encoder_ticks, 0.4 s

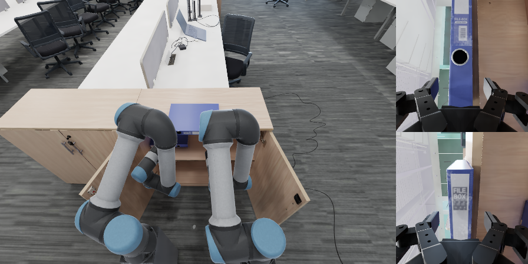R joints -175 -32 133 -280 -87 90, 518 -55 426, 99 14 0, 0 0 -100, 65. L joints -202 -32 135 -283 -94 90, 524 165 428, 90 -44 0, 0 0 -100, 64. Camera -126 -38 1229, 64 4 -76, 3 -100 -3
59,1680,3560,-1141,1058,3075,65,-251,1688,3584,-1172,977,3069,64

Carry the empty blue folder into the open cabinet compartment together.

62,1666,3487,-1055,1045,3074,20,-228,1673,3513,-1092,948,3070,19
